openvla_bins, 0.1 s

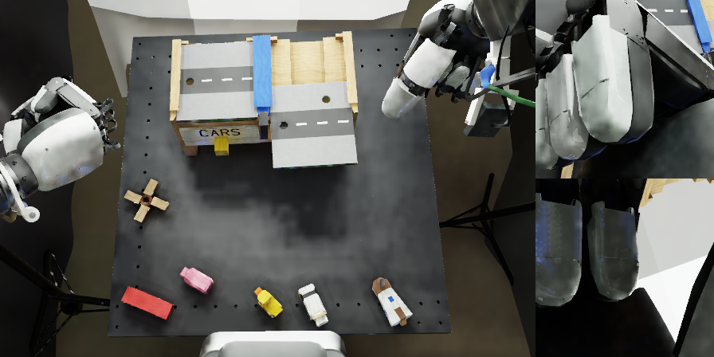R 156 -96 715, -87 33 38, -25 37 -89, 45, tips 38 107 69, 41 37 76, 22 74 4, 36 74 -10, 49 73 -28. L -269 -99 751, -26 -48 84, 95 -28 13, 7, tips 25 -87 80, 24 -51 82, 23 -73 23, 39 -70 12, 57 -68 2. Camera 839, -5 -35 -94

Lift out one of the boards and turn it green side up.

130 134 129 115 122 149 114 128 128 128 128 128 128 128 128 128 128 128 128 128 128 128 128 128 128 128 128 128 11 128 128 128 128 128 128 128 128 128 128 128 128 128 128 128
